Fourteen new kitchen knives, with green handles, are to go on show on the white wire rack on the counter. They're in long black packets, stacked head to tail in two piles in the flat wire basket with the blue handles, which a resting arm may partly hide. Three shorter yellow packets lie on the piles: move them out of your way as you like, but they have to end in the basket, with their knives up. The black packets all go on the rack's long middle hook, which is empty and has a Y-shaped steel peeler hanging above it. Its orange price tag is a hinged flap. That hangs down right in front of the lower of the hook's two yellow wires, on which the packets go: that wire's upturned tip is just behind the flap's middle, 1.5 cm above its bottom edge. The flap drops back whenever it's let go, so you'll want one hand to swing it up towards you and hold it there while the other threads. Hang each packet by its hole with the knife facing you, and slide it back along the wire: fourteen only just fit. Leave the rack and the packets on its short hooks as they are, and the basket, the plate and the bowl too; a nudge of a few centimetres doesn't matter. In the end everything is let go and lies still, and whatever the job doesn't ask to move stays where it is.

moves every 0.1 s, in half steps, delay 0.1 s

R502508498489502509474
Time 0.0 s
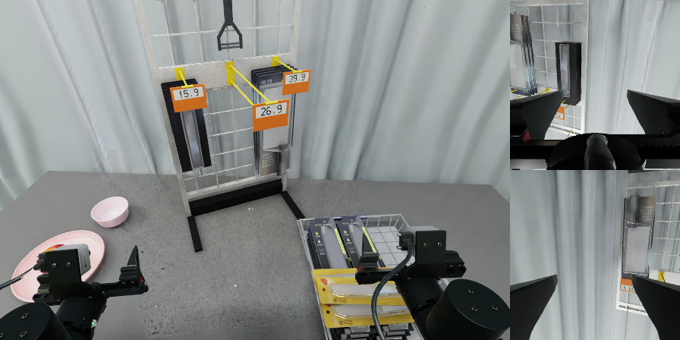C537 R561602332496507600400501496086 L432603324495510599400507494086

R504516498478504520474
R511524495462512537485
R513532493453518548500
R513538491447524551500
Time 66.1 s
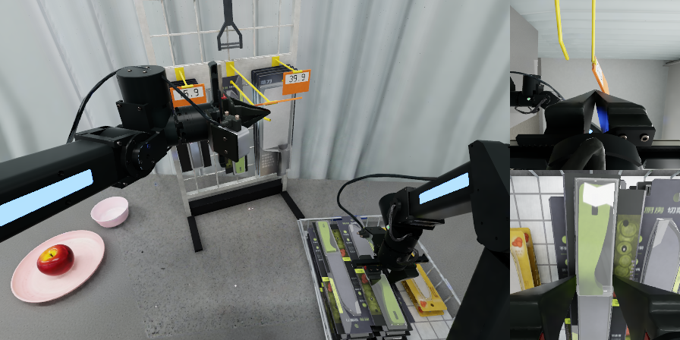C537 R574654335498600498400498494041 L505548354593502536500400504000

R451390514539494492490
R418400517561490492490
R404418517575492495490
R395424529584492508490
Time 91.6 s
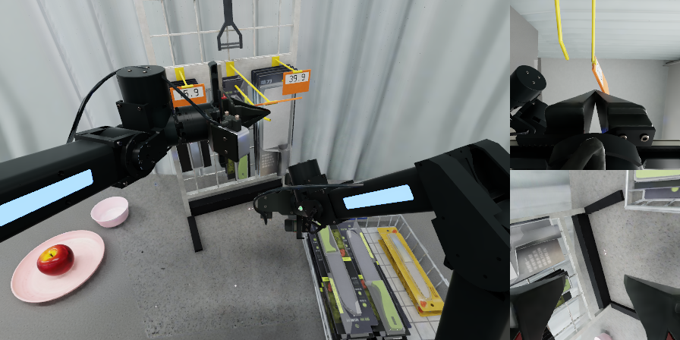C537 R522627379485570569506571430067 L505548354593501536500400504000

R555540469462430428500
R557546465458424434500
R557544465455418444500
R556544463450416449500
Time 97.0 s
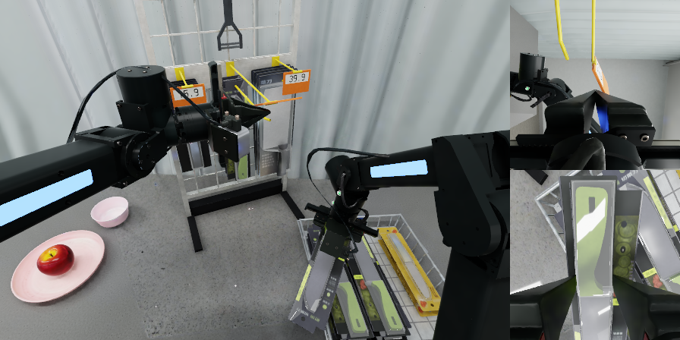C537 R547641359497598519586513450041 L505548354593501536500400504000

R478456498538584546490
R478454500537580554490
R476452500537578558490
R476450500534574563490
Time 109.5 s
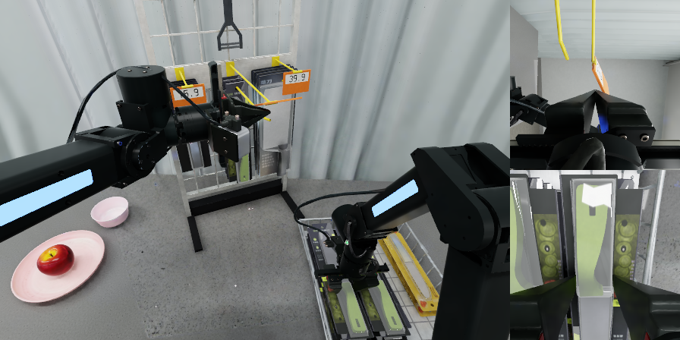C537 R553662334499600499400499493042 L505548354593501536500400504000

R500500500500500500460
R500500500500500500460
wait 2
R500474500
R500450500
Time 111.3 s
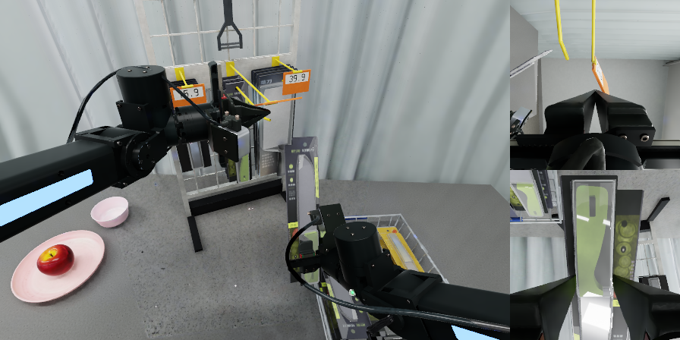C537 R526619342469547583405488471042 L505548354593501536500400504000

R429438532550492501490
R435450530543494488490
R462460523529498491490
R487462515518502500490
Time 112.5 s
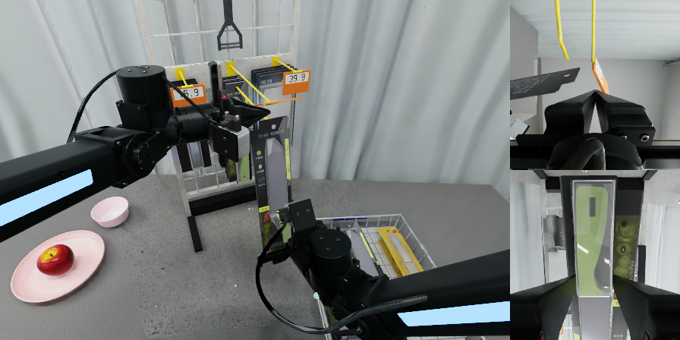C537 R512610348464522591407501463042 L505548354593501536500400504000

hold
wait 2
R497500510
R496498518
R494498522
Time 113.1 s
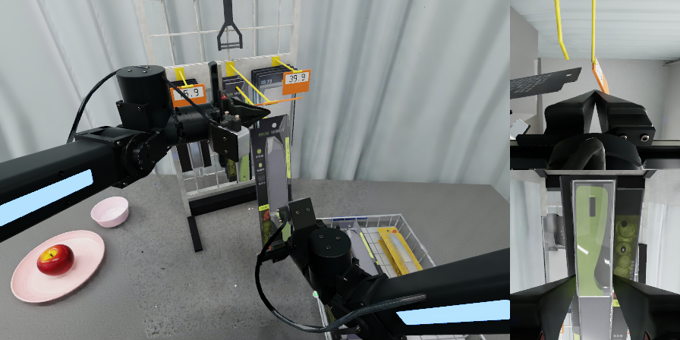C537 R512610349465521591407501464042 L505548354593501536500400504000

R490500521
R490504521
R490504521
R490504521
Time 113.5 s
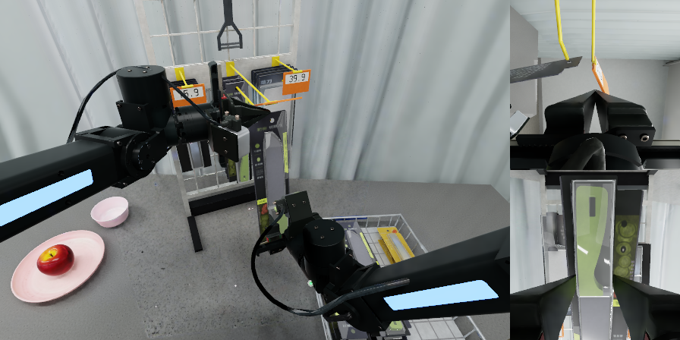C537 R511610353465521591407501464042 L505548354593501536500400504000

R488506521
R490508521
R490508519
R490506521
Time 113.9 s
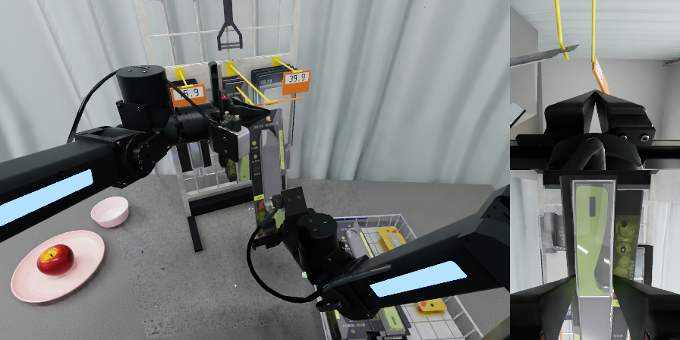C537 R509611357465522591407501464042 L505548354593501536500400504000

R488504521
R493504513
R496504504
hold
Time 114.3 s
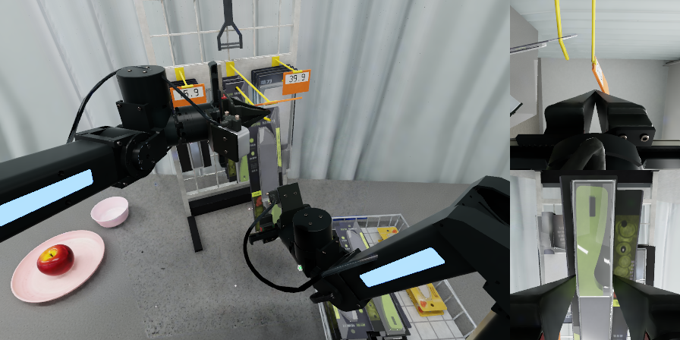C537 R508611360465521591407500464042 L505548354593501536500400504000

hold
hold
hold
hold
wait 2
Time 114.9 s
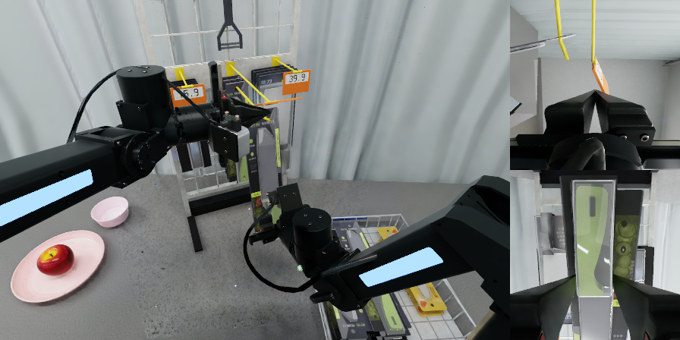C537 R508611360464522591407500464042 L505548354593501536500400504000

hold
R496500518
R491500535
R478500562504500500490
R468502581506500503490
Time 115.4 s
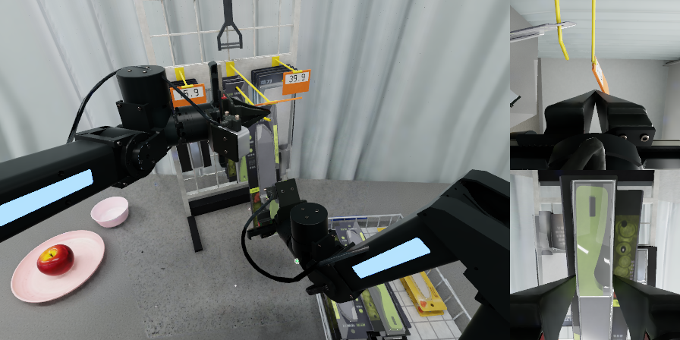C537 R506611365465521591407500464042 L505548354593501536500400504000

R466500591508498503490
R465498593508498503490
R464500591508498503490
R464502591506500503490
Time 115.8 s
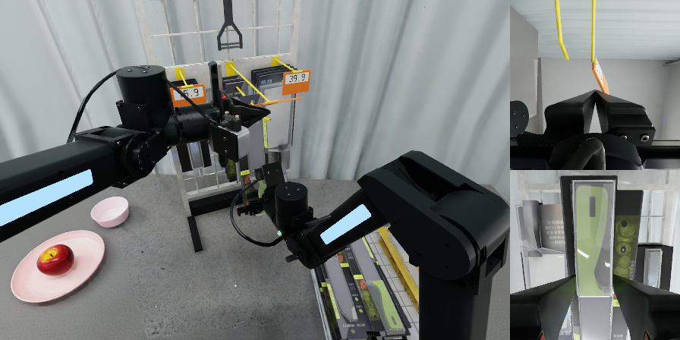C537 R500611383464516592407500463042 L505548354593501536500400504000

R464504591506500503490
R465506593504500500490
R471508574504500500490
R479510554
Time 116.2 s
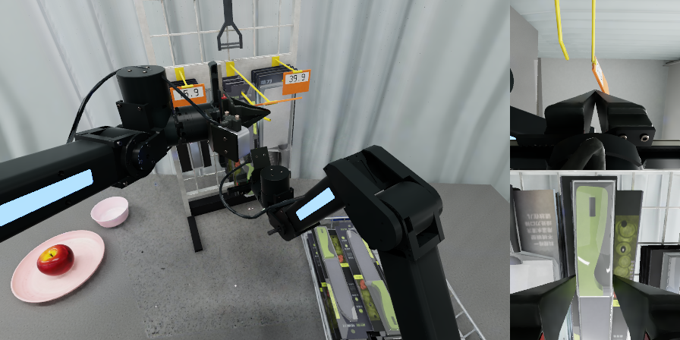C537 R493612401464511593407500464042 L505548354593501536500400504000

R487510527
R495510510
R500508500
R500508500
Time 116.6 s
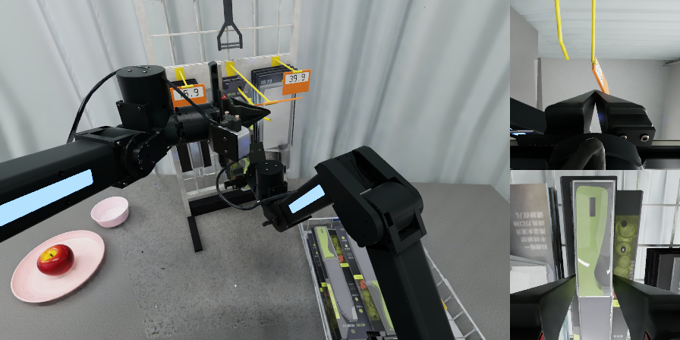C537 R491612406464510593407500464042 L505548354593501536500400504000

R500508500
R500508500
R500506500
R500504500
hold
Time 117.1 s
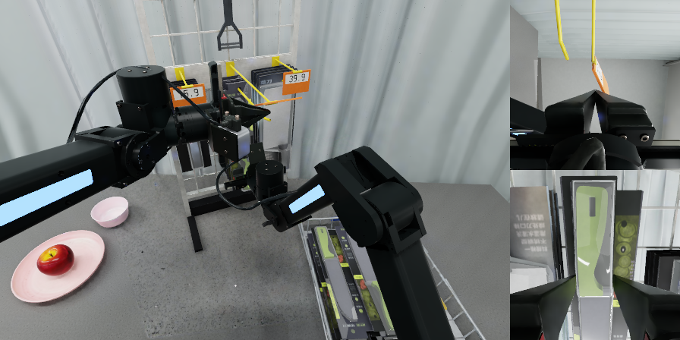C537 R491613406464511593407500464042 L505548354593501536500400504000

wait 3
R500500500500500500527
R500500500500500500527
R500500500500498500523
R500506498500500500505
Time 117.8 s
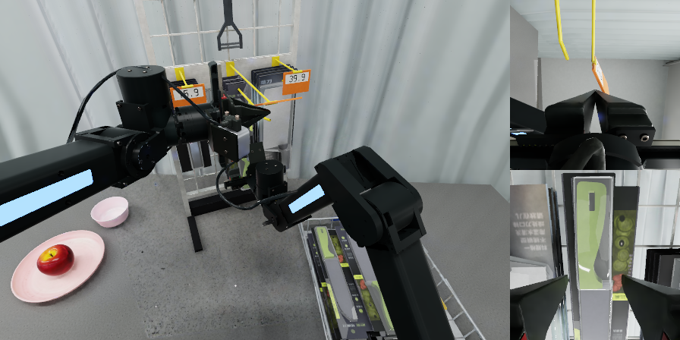C537 R491612406464510593407500463064 L505548354593501536500400504000

R500506498
R500506498
R500508498
R510506475
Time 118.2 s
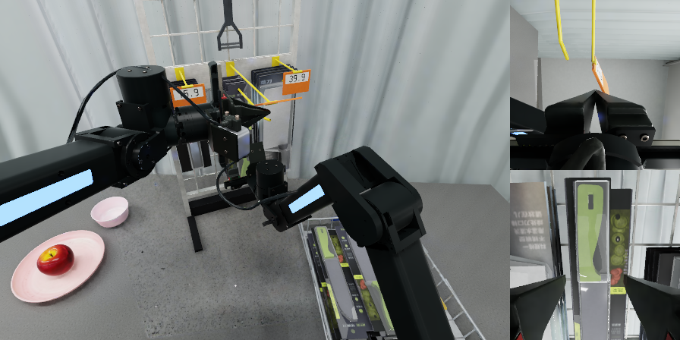C537 R491612406463509593407500463067 L505548354593501536500400504000

R519504449
R538494415496502498500
R554484392496502498500
R578504397483508486500
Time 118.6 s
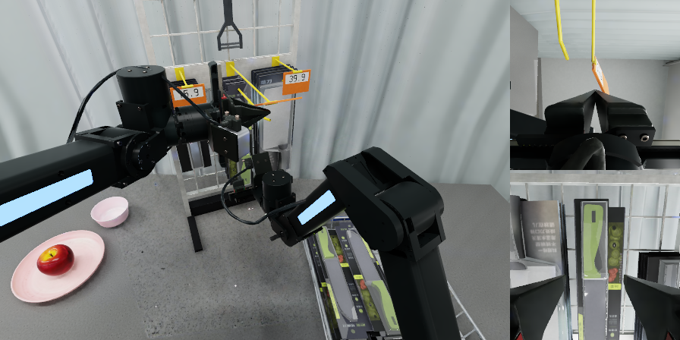C537 R496614394464514592407501464067 L505548354593501536500400504000

R595524410468514477500
R610544422453520470500
R617560426445520467500
R619568425439520468500
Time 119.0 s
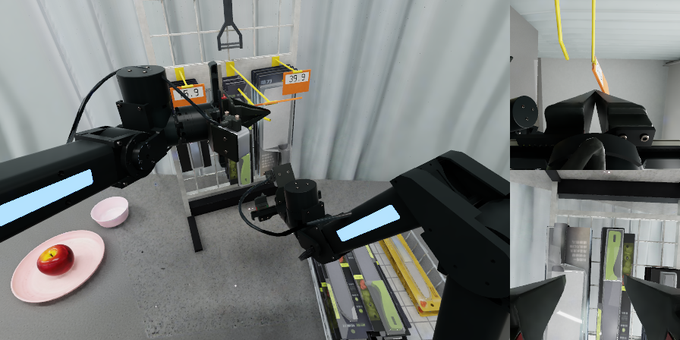C537 R513618377475537589405508470067 L505548354593501536500400504000

R620570421434518472500
R618568418434518480500
R616564416433518484500
R612556418432518492500
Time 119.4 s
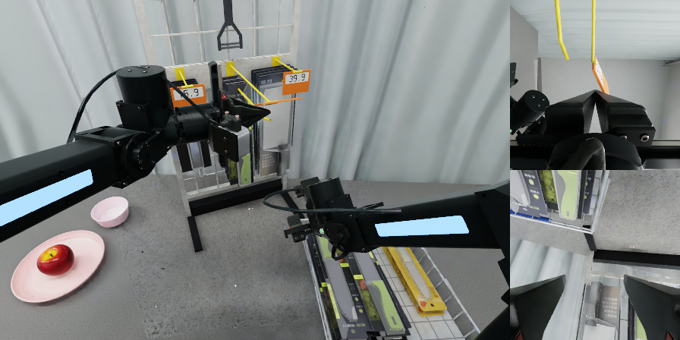C537 R537630363495573569404514478067 L505548354593501536500400504000

R610552420434516496500
R608554417434516500500
R604554417433516504500
R602556419435516510500
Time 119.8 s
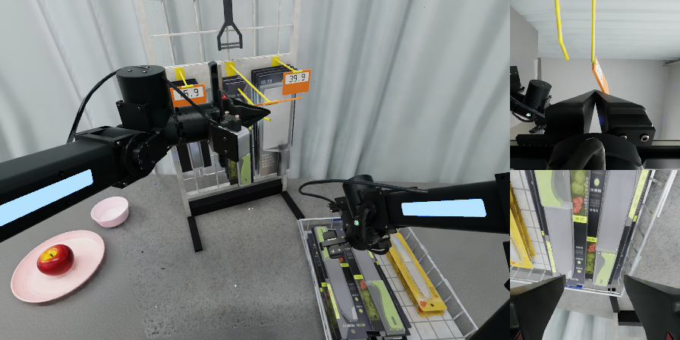C537 R559641348504595532401509487067 L505548354593501536500400504000

R598560421438514514500
R559568447461508510500
R522572474481502506500
R498544496
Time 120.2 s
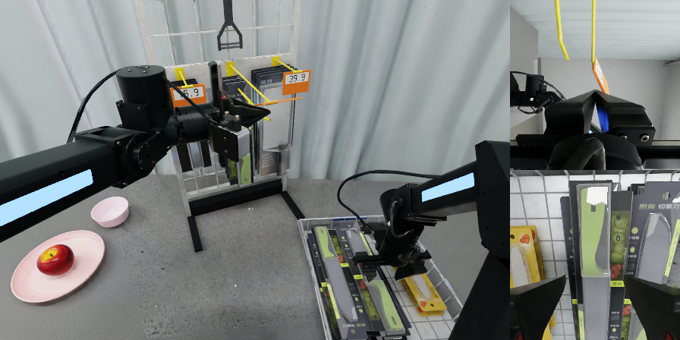C537 R574654336500600499400500495067 L505548354593501536500400504000

R498516502
hold
hold
R496498498
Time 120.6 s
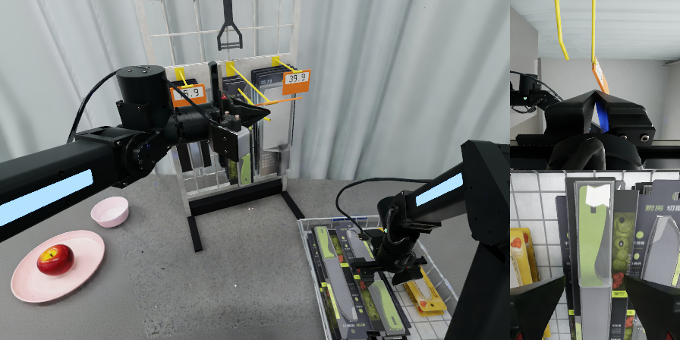C537 R575658336500600499400500494067 L505548354593501536500400504000

R496498498
hold
hold
hold
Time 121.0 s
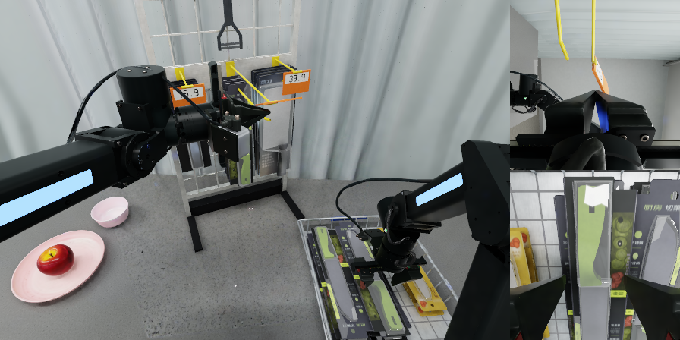C537 R574658336499600499400499494067 L505548354593501536500400504000

hold
R500504498
R500512498
R500510500
R500512502
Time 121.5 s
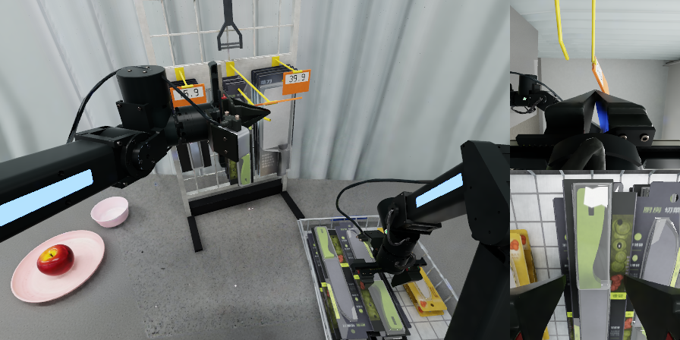C537 R574659335499600498400499494067 L505548354593501536500400504000

R500514502
R500512502
R500512502
R500514502
